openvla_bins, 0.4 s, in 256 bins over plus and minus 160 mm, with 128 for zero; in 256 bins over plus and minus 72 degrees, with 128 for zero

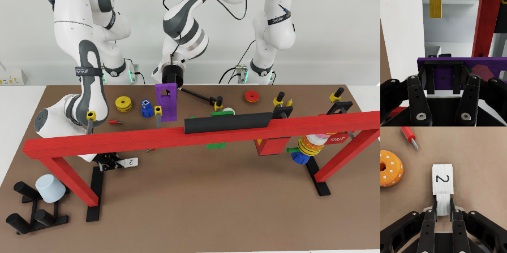R -288 149 947, 46 49 74, 10 80 -59, 22. L -60 -54 740, 0 85 -53, 4 -53 -85, 52. Camera 876, 2 -58 -81

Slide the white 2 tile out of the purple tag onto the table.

128 130 130 128 128 128 0 129 139 120 127 128 128 34
